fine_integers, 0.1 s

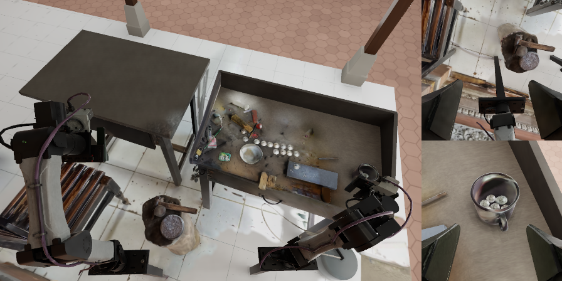R 252 -654 84, 83 -52 -20, -53 -84 -2, 87. L 275 347 317, 48 -2 -88, -1 -100 1, 87. Camera -83 -22 987, 52 -1 -85, -2 -100 0
25150,-65424,8376,21159,-6341,17302,8700,27538,34697,31674,30299,-169,7755,8700

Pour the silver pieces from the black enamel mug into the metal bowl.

25446,-65950,9592,20732,-6115,17635,8700,27536,34695,31675,30299,-169,7755,8700
